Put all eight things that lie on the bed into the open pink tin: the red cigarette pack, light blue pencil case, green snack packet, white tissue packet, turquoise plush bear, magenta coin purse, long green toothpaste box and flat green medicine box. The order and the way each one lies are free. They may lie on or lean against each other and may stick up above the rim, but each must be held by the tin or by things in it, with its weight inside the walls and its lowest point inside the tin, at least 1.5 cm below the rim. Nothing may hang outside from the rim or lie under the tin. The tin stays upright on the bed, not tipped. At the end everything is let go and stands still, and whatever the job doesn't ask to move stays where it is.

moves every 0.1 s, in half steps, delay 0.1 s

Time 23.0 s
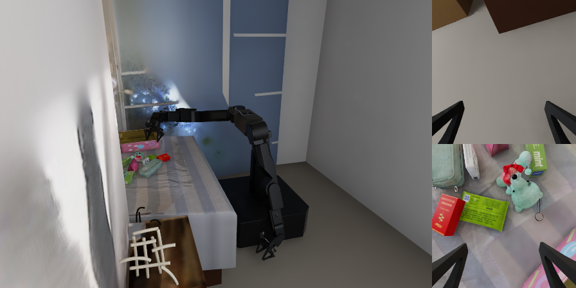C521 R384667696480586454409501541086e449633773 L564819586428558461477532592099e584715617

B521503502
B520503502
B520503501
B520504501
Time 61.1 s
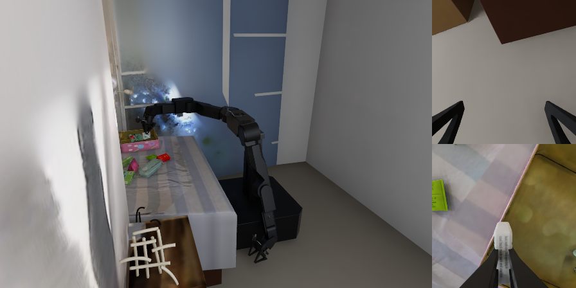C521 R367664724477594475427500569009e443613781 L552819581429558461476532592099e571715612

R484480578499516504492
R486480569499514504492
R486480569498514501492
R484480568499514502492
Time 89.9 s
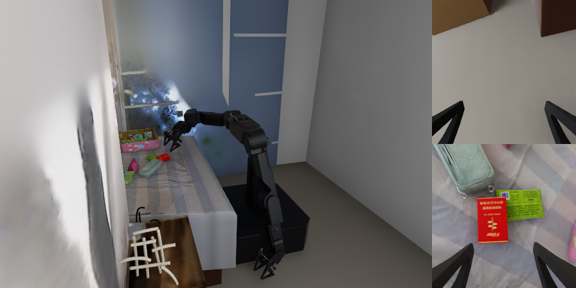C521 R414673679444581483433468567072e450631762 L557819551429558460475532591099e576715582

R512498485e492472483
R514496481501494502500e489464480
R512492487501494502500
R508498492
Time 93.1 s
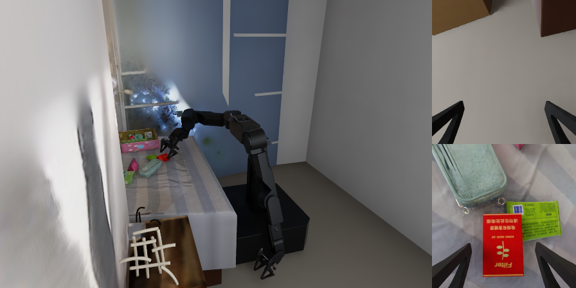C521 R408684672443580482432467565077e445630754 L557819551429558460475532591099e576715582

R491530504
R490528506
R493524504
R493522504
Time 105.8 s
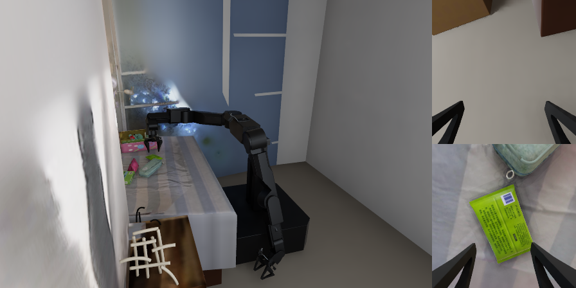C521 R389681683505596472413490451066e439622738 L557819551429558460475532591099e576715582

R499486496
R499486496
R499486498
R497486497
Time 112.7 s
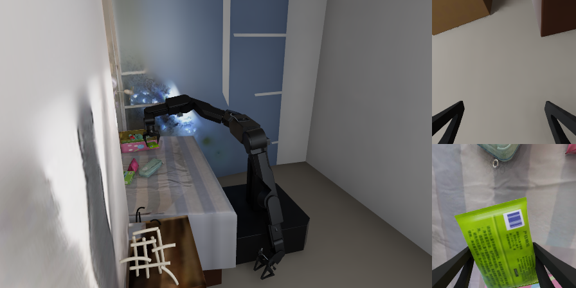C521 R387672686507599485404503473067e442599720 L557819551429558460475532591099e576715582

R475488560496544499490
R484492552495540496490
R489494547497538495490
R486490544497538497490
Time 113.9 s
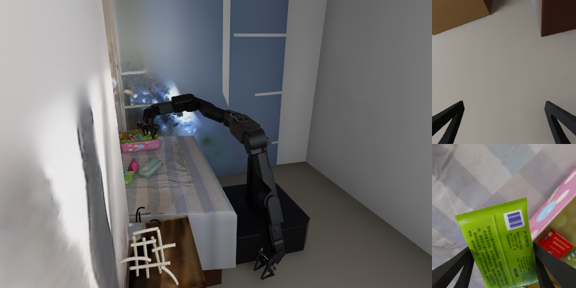C521 R376665712495597478419509558067e448603748 L557819551429558460475532591099e576715582

R490510543492536498490
R489510541494536498490
R488504542492538498490e515520537
R487504548494538500490e516522540
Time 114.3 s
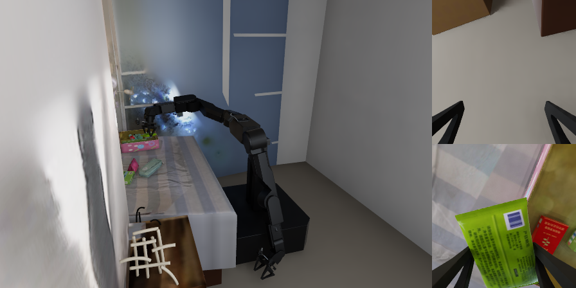C521 R373664720489596476438513577067e451605755 L557819551429558460475532591099e576715582

R484508550493540502490
R486520550494538500490
R487520548494538500490
R487530548494538500490
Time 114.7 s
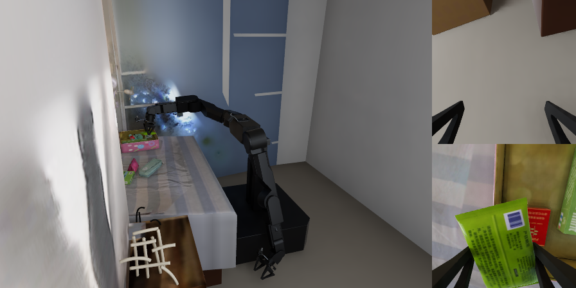C521 R369665728482595476461515591067e453607760 L557819551429558460475532591099e576715582

R487536546494538500490
R493550540496532499490
R495554532496522499490e501540519
R500542521496514499490e501538519
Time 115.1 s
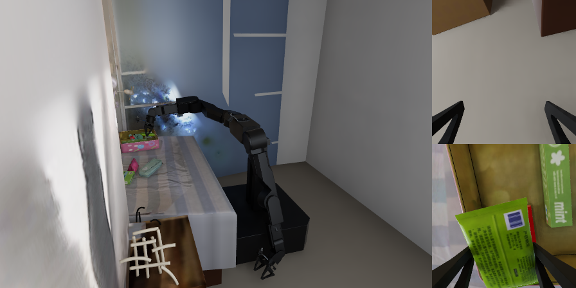C521 R367670735475594478483518597067e454609762 L557819551429558460475532591099e576715582

R499538518498508499490
R498526514
R496528514
R498528514
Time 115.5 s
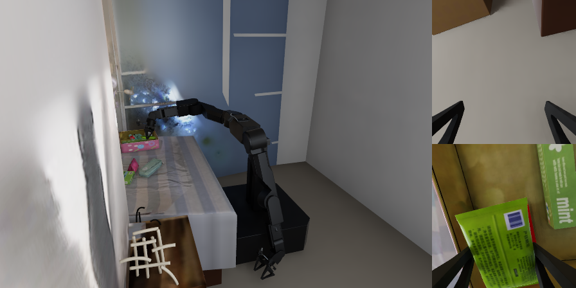C521 R367676736475594478487519597067e453614764 L557819551429558460475532591099e576715582

R498524514
R496516514
R496516514
R496518514
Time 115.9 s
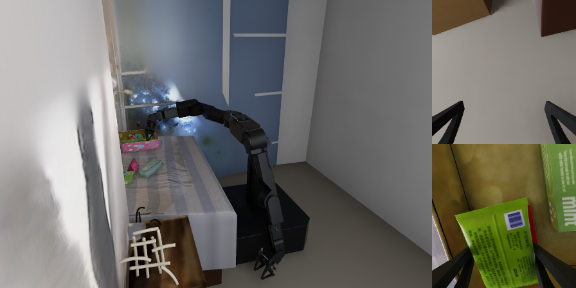C521 R367680736476595478487519597067e453615764 L557819551429558460475532591099e576715582

R496522514e502524509
R496516514e502522509
R498510514
R497502518
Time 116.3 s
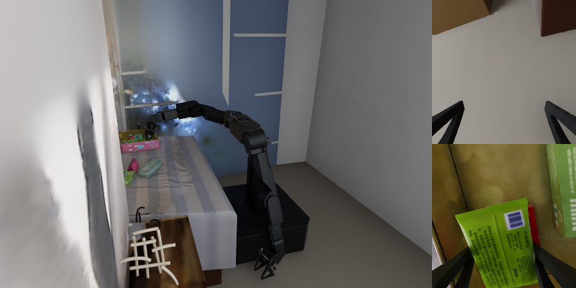C521 R367682735476594478486519597067e453617764 L557819551429558460475532591099e576715582

R497502518
R497502518
R497502518
R497504518
R499506512
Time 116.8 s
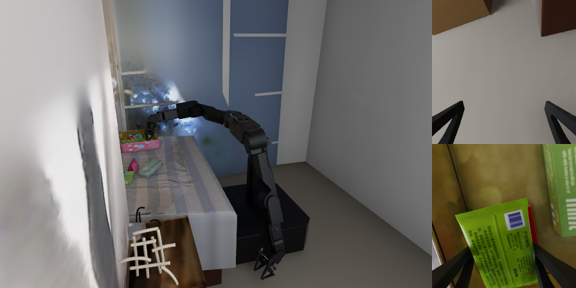C521 R367682736475594478487519597067e453618764 L557819551429558460475532591099e576715582

R501504504
R499504502
hold
R499502502500500500517
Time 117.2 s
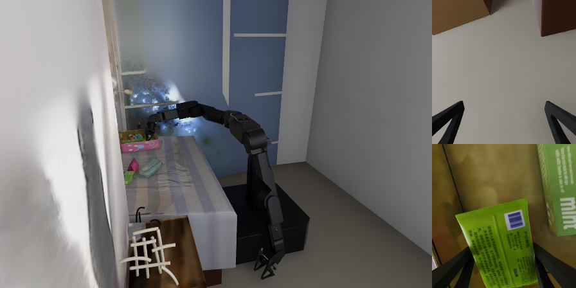C521 R366682737475594478488519597067e453618765 L557819551429558460475532591099e576715582

R499502502500500500517
R499502502500500500515
R499504502
R499504502
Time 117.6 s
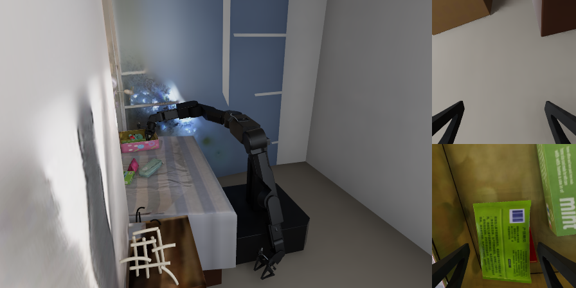C521 R366682737475594478488519597081e453618765 L557819551429558460475532591099e576715582

R499504502
R500504500
R502504501
R500504500
R500494500
R500486500
R501464498
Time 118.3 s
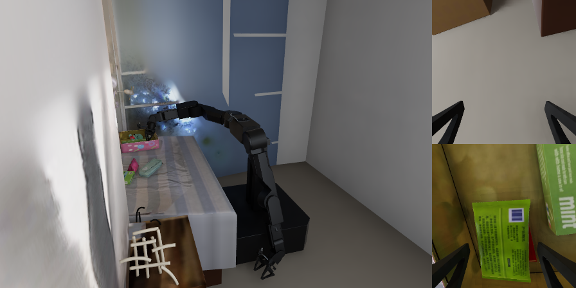C521 R367682738476594478488519597081e453618765 L557819551429558460475532591099e576715582

R500444494
R502422469499490510500
R511420445501480513500
R521446425501474511500
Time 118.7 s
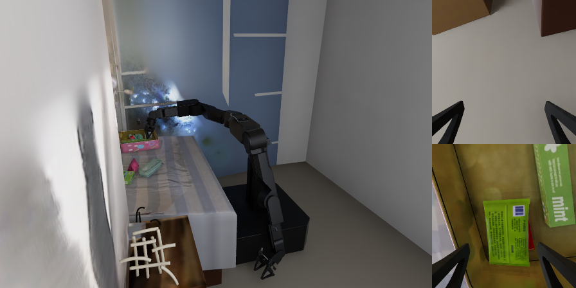C521 R367675737475594479487519597081e454615765 L557819551429558460475532591099e576715582

R523464417501474511500
R527476416501474511500
R518480443502482509500e503502503
R516482440499480510500e501506502
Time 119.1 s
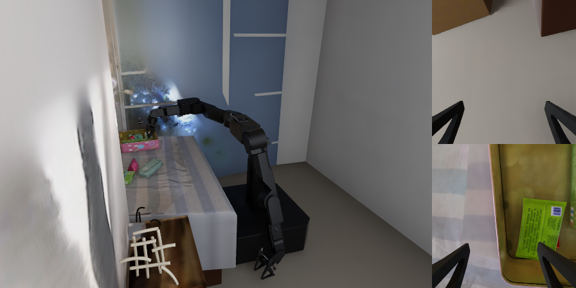C521 R371669724473593476472516594081e456612766 L557819551429558460475532591099e576715582

R521492431497476510500
R532510420502472509500
R524510444501482504500
R522508442501480504500
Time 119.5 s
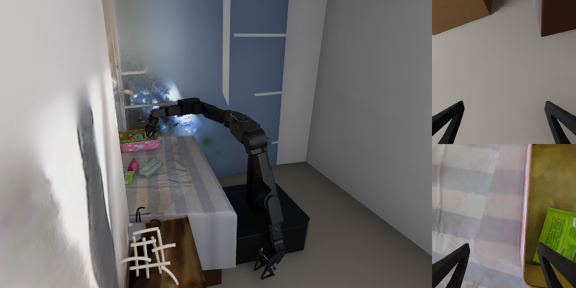C521 R374665713469591472458514590081e456612766 L557819551429558460475532591099e576715582

R522508427500474508500
R528510412500470508500
R532510407500470508500e484518483
R531508411499470510500e483522485
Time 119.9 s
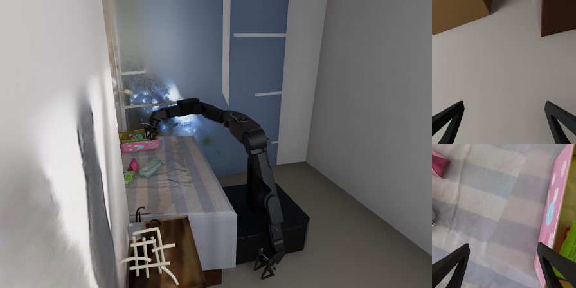C521 R377666702468589468445511583081e455613765 L557819551429558460475532591099e576715582

R532508415495470509500
R532508415497470510500
R532506413497470510500
R533508416498472508500
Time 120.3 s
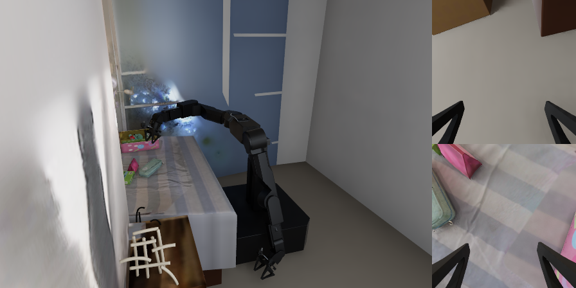C521 R381666689468586460431508572081e452615763 L557819551429558460475532591099e576715582

R533510416496472507500
R532508415495470509500
R531510417496472507500
R534510414496472507500e476526466
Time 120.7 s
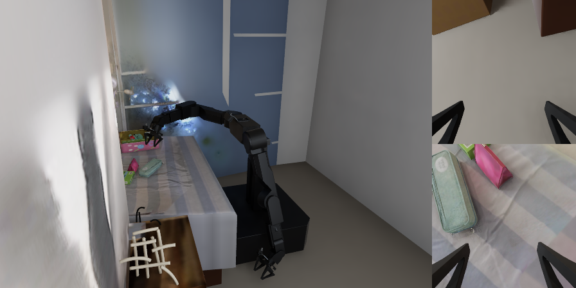C521 R386667675470583452419505559081e449616758 L557819551429558460475532591099e576715582

R534510414496472507500e476530466
R537512411493474504500
R525508440496482505500
R523506446496484505500
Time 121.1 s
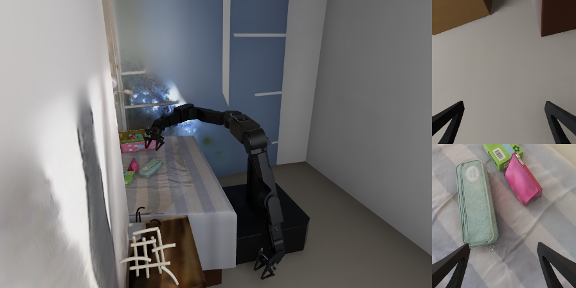C521 R391668661474580445411502545081e445620752 L557819551429558460475532591099e576715582

R523510446495484505500
R525516440497482503500
R522514450498486501500
R514512462498490501500
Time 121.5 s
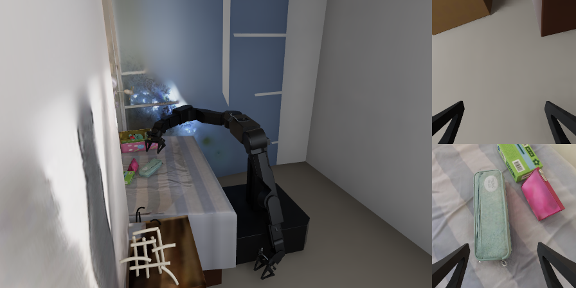C521 R394669652477577441407501536081e443621748 L557819551429558460475532591099e576715582

R507516473498494501500
R506518477499496502500
R511516474500494500500
R511514476500494500500
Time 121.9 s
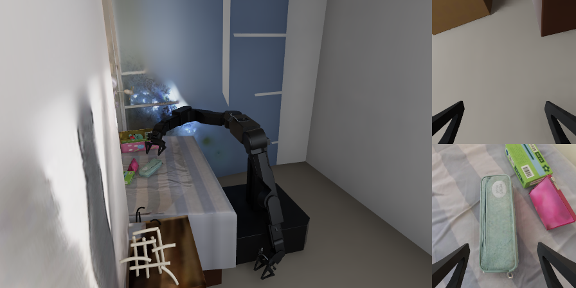C521 R395671648479576439406500533081e442622745 L557819551429558460475532591099e576715582

R507512481
R506516487e496518493
R505520491e495520495
R505522489
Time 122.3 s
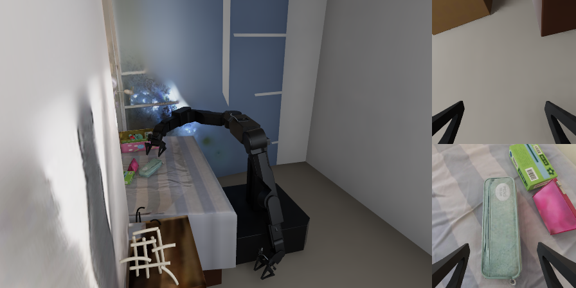C521 R396672646479576439405499532081e441623744 L557819551429558460475532591099e576715582

R505514491
R503508490
R505506491
R505506491
R505506491
R505506491
R505506491
R505506491
R505506491
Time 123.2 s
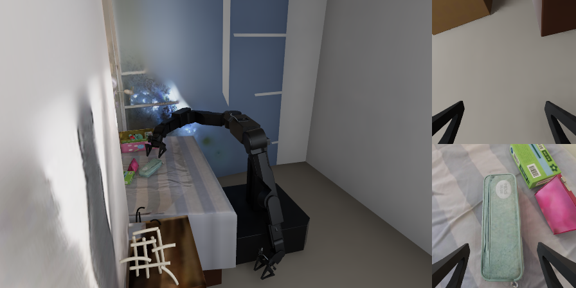C521 R396674646480576439405500532081e441625744 L557819551429558460475532591099e576715582

R504506493
R501504496
hold
hold
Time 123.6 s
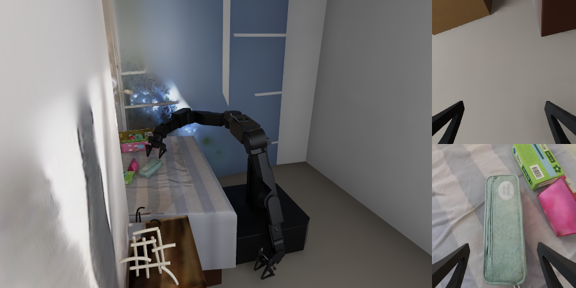C521 R397674645480576439405500531081e441625743 L557819551429558460475532591099e576715582

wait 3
R499508498500498500515
R497514495500498500515
R495526488500500500509
R495534482
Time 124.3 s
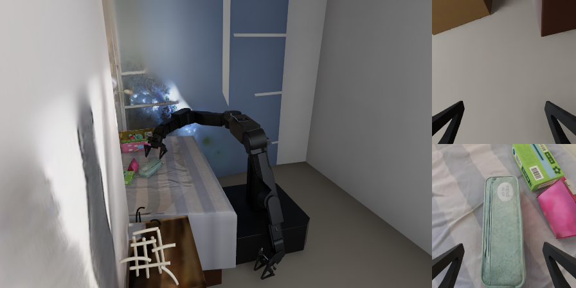C521 R396675644480576438405499531095e440626742 L557819551429558460475532591099e576715582

R494542476
R494542476
R493536479
R494524490
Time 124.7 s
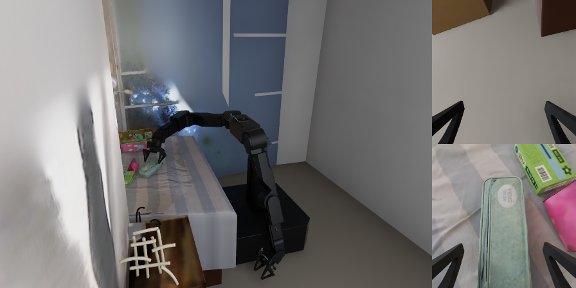C521 R395682639480576438405500530096e438629737 L557819551429558460475532591099e576715582

R493518494
R495518495
R497518495
R502518494
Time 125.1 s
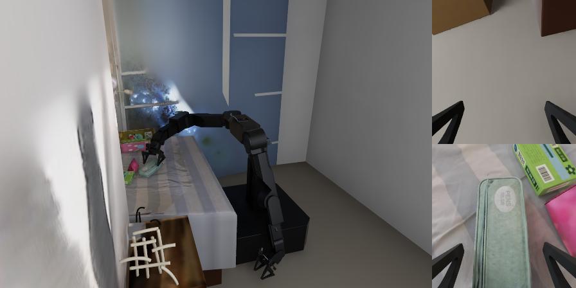C521 R394684637480576438405500531096e438630734 L557819551429558460475532591099e576715582

R497516495
R497516495
R500518494
R499516496
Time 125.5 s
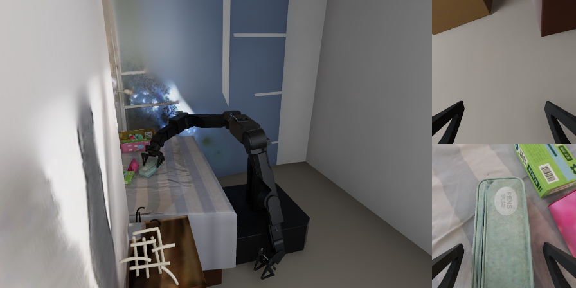C521 R393686636480576438405500531096e437631733 L557819551429558460475532591099e576715582

R501514498
R499512498
R500510500
R502508501
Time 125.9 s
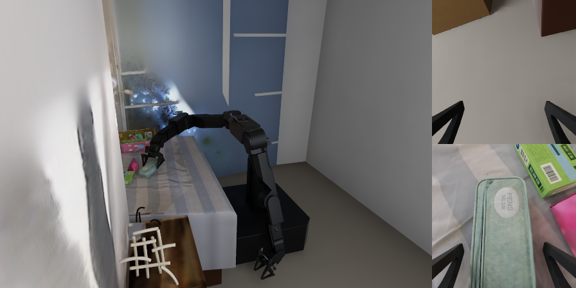C521 R393687634480576438405500531096e437632732 L557819551429558460475532591099e576715582

R501508502
R501506502
R501506502
R501506502
R501506502
R501506502
R501506502
R502504501
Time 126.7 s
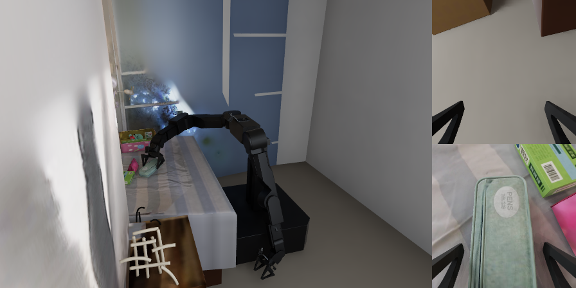C521 R393688635480576438405500531096e437632731 L557819551429558460475532591099e576715582

hold
hold
R502502501500500500460
R502502501500500500460
R500502500500500500460
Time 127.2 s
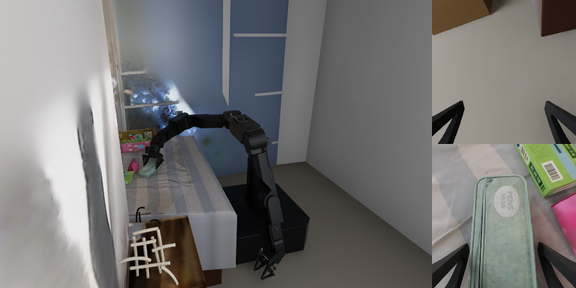C521 R393688635480576438405500531074e437632731 L557819551429558460475532591099e576715582

R499502502500500500460
R500502500500500500460
R502502501500500500460
R502492501500500500460
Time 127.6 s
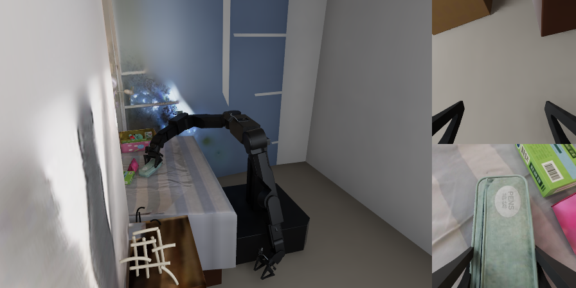C521 R393688635480576438405500531061e437632731 L557819551429558460475532591099e576715582

R502482501
R499460502
R499442502
R493416511498502501490
R483392522495508505490
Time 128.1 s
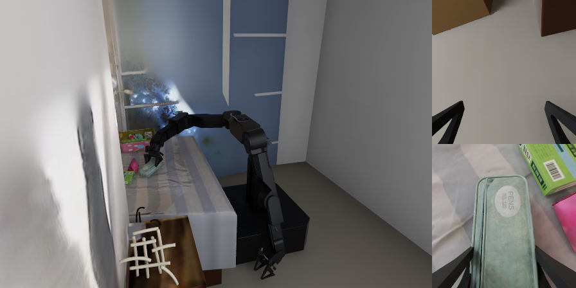C521 R394685635482578440405501530061e437630732 L557819551429558460475532591099e576715582

R464388554493514509490
R458400578493518509490e522474570
R456432583496518507490e523492568
R463454573494516507490
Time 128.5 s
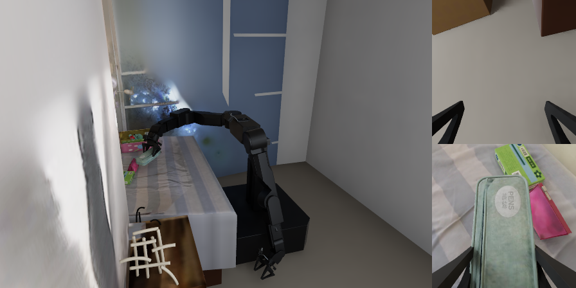C521 R388670646474577442408498539061e440625740 L557819551429558460475532591099e576715582

R469472566496514505490
R483476541498508506490
R477478547498510506490
R473476553498512506490
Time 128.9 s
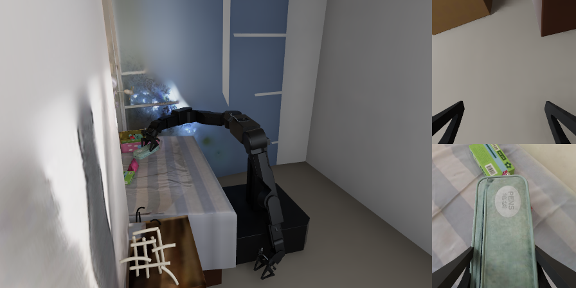C521 R383668658467576444412497547061e443624748 L557819551429558460475532591099e576715582

R466476572498516508490
R473476555496512505490
R473476553496512505490e516506531
R469474554498514508490e515508529
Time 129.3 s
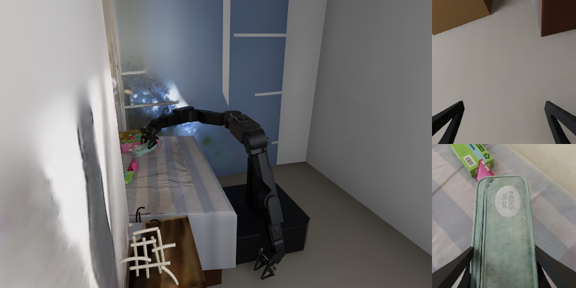C521 R378668668462576448416495553061e445624753 L557819551429558460475532591099e576715582

R463476569496518507490
R471492560499514502490
R470490562499514504490
R466486563498516506490
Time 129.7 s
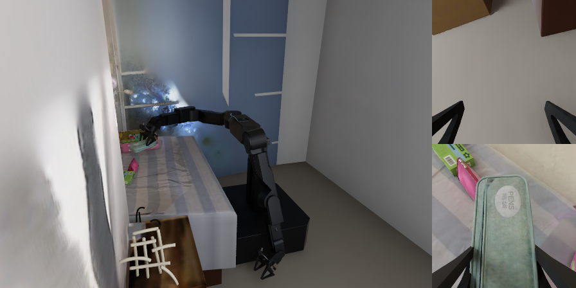C521 R373666678455575451420492560061e448625759 L557819551429558460475532591099e576715582

R463486575498520506490
R469486562499516504490
R472486559499514504490
R469484562498516506490
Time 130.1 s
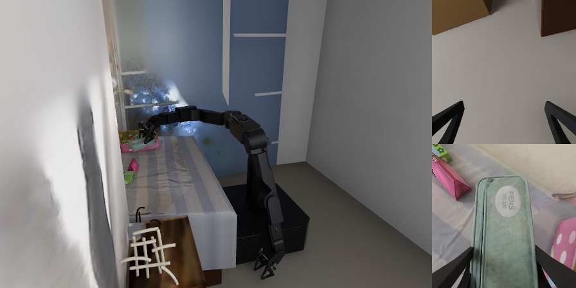C521 R368666688450574456426490566061e450625762 L557819551429558460475532591099e576715582

R462484577498518506490e515510523
R470484562499514504490e513512520
R470486562497516503490
R470486562498516506490
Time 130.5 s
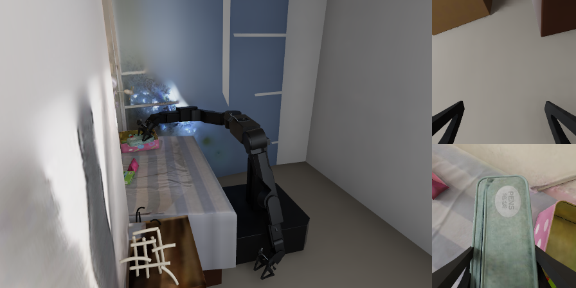C521 R363665698445573461432488573061e452626765 L557819551429558460475532591099e576715582

R464486577500518506490
R472486563499514504490
R471484562499516504490
R469482562498516506490
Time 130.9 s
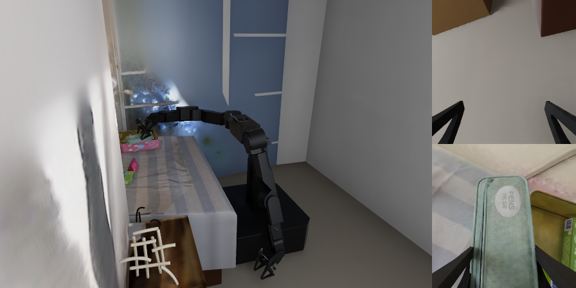C521 R358665709440573467440486578061e453626766 L557819551429558460475532591099e576715582

R462482577500518506490
R475484560499512504490
R474484563499514504490
R468482570500514506490
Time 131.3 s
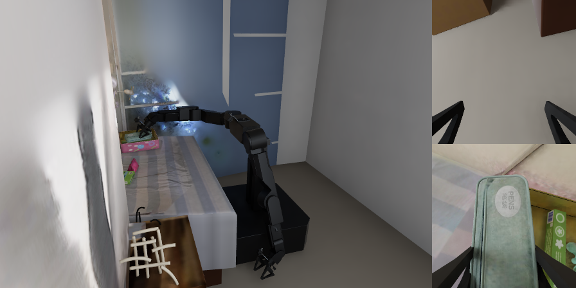C521 R353666719437573473446484583061e453626767 L557819551429558460475532591099e576715582

R461480583500518506490e501506502
R471478561498514506490e501506502
R473484553495514505490
R473502555499512504490
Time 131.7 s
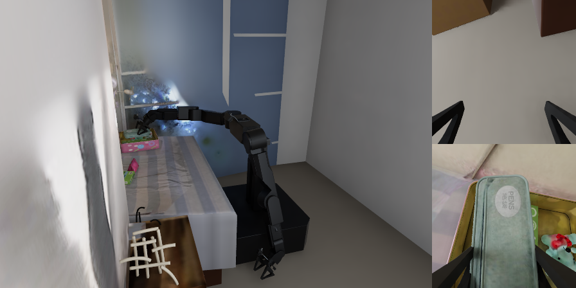C521 R348663732433571479454482587061e453627767 L557819551429558460475532591099e576715582

R465506574501516504490
R468518572501516502490
R474524559501514502490
R480528542500510500490
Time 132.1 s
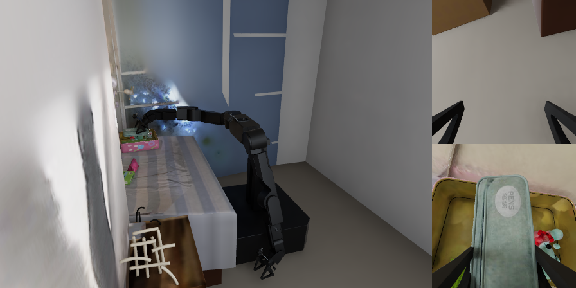C521 R342666743429569485462480590061e452627766 L557819551429558460475532591099e576715582

R487520525500506500490
R489516516
R494518509
R496524505
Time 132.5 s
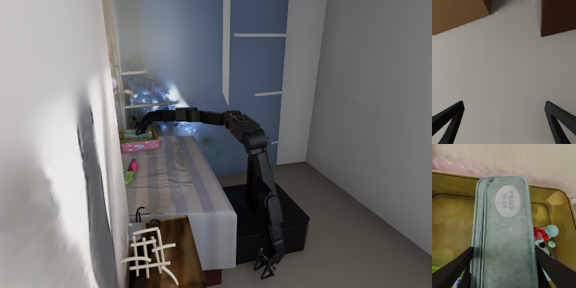C521 R340670748429569488465479591061e451628763 L557819551429558460475532591099e576715582

R497520503
R497512503
R496504501
R498506501
